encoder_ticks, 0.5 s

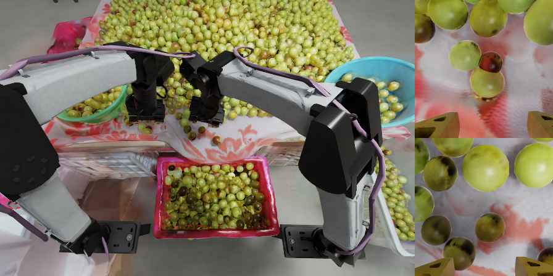R joints 42 129 110 -61 -6 51, 342 26 443, 5 19 -98, -14 -97 -20, 38. L joints -24 115 90 -71 -14 -33, 338 207 454, -1 27 -96, 15 -95 -27, 42. Camera 55 -1 940, 42 2 -91, 2 -100 -2
2528,3520,3297,1360,1979,2629,38,1780,3359,3066,1240,1885,1677,42

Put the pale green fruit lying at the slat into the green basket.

2522,3528,3298,1348,1964,2632,37,1776,3374,3056,1243,1867,1663,44
